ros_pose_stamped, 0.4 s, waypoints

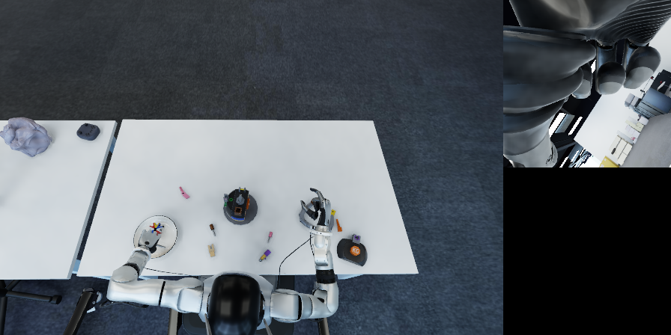R 351 -214 273, 50 84 19, 66 -52 54, 47, tips -38 66 133, -36 126 131, -32 75 77, -47 78 73, -57 81 60. L 181 371 41, -6 6 -100, 99 -12 -6, 5, tips 16 86 127, 12 105 126, 14 81 76, 29 84 75, 42 84 66. Camera -6 -28 1121, 48 2 -88, 8 -100 2
right_pose: {position: {x: 0.3506, y: -0.2143, z: 0.2733}, orientation: {x: -0.438, y: -0.461, z: -0.752, w: 0.173}}
right_gripper: {position: 0.0468}
right_thumb: {thumb_x: -0.0377, thumb_y: 0.0656, thumb_z: 0.1326}
right_index: {index_x: -0.0361, index_y: 0.1259, index_z: 0.1307}
right_middle: {middle_x: -0.0325, middle_y: 0.0754, middle_z: 0.0774}
right_ring: {ring_x: -0.0471, ring_y: 0.0778, ring_z: 0.0729}
right_little: {little_x: -0.0570, little_y: 0.0807, little_z: 0.0599}
left_pose: {position: {x: 0.1807, y: 0.3712, z: 0.0415}, orientation: {x: -0.748, y: -0.662, z: 0.003, w: 0.040}}
left_gripper: {position: 0.0053}
left_thumb: {thumb_x: 0.0156, thumb_y: 0.0856, thumb_z: 0.1269}
left_index: {index_x: 0.0124, index_y: 0.1046, index_z: 0.1256}
left_middle: {middle_x: 0.0139, middle_y: 0.0813, middle_z: 0.0763}
left_ring: {ring_x: 0.0291, ring_y: 0.0838, ring_z: 0.0747}
left_little: {little_x: 0.0424, little_y: 0.0844, little_z: 0.0662}

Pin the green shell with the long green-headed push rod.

right_pose: {position: {x: 0.3157, y: -0.1213, z: 0.2378}, orientation: {x: -0.424, y: -0.525, z: -0.707, w: 0.214}}
right_gripper: {position: 0.0325}
right_thumb: {thumb_x: -0.0384, thumb_y: 0.0680, thumb_z: 0.1318}
right_index: {index_x: -0.0373, index_y: 0.1202, index_z: 0.1302}
left_pose: {position: {x: 0.1913, y: 0.2878, z: 0.0754}, orientation: {x: -0.795, y: -0.593, z: 0.072, w: -0.104}}
left_gripper: {position: 0.0000}
left_thumb: {thumb_x: 0.0155, thumb_y: 0.0853, thumb_z: 0.1271}
